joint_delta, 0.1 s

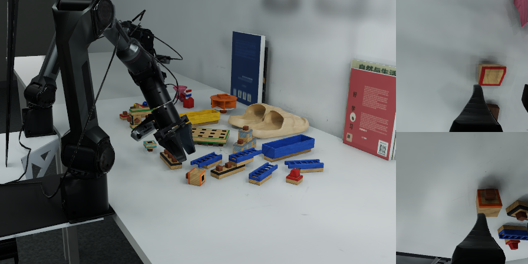R joints 36 86 -42 -34 54 -70, 248 -245 69, 33 -37 -87, 78 63 3, 47. L joints 19 120 -96 0 54 -4, 457 457 65, 25 10 -96, 37 -93 0, 48. Camera -200 -1169 451, 44 84 -30, 89 -46 1

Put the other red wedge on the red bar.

R492514513492492500501 L500500500500500500502
